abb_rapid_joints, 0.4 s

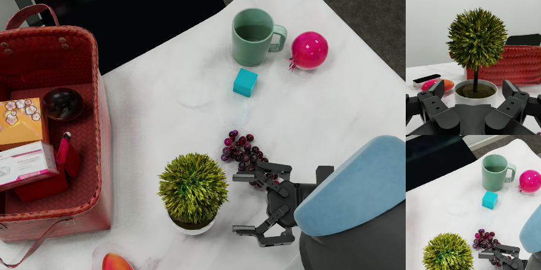R joints -262 -69 129 -61 -43 -180, 336 -134 122, 63 78 0, 78 -63 0, 85. Camera 174 64 1003, 31 -24 -92, -61 -79 0
MoveAbsJ [-262.1,-68.7,129.3,-60.6,-43.0,-179.8], vmax, fine, tool0;
g_MoveTo 84.8;

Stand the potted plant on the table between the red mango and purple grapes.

Stop;
